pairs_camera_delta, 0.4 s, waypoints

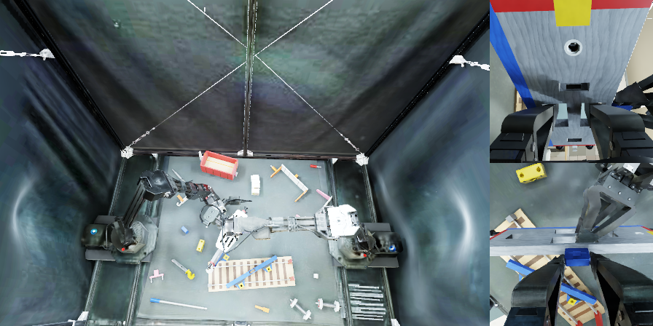R -59 278 1052, -19 37 91, 52 -75 41, 25. L -62 295 1112, 51 77 -38, 0 -45 -90, 30. Camera 1235, 2 -45 -89

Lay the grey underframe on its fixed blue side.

R: position x=+1 y=+0 z=+1 rotation rx=+0.0 ry=-0.2 rz=+0.0 grip=-25 | L: position x=-2 y=+1 z=-3 rotation rx=-0.2 ry=-0.1 rz=+1.0 grip=-30
